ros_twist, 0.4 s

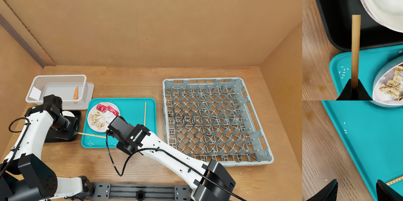R 206 79 145, 14 31 -94, 90 -43 -1, 41. L 249 347 110, -2 -2 -100, 99 -13 -1, 4. Camera 52 -38 842, 47 1 -88, 3 -100 0

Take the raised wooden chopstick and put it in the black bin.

right_twist: {linear: {x: 0.028, y: -0.070, z: -0.048}, angular: {x: 0.00, y: 0.00, z: -1.10}}
right_gripper: {position: 0.042}
left_twist: {linear: {x: -0.024, y: 0.276, z: -0.014}, angular: {x: -0.01, y: -0.14, z: 0.29}}
left_gripper: {position: 0.000}
